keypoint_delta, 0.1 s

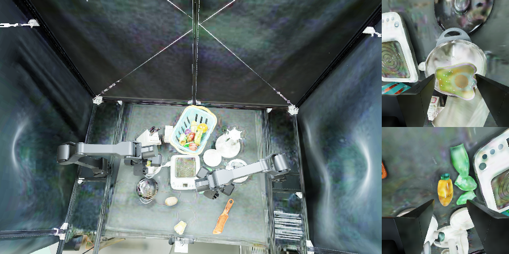R 106 1254 216, -4 98 19, -86 -13 50, 51. L -229 1237 305, 19 98 1, -98 19 8, 59. Camera 1331, -1 93 38, 100 1 0

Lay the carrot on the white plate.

R500511501501500501500500500 L500500500515497499484503501
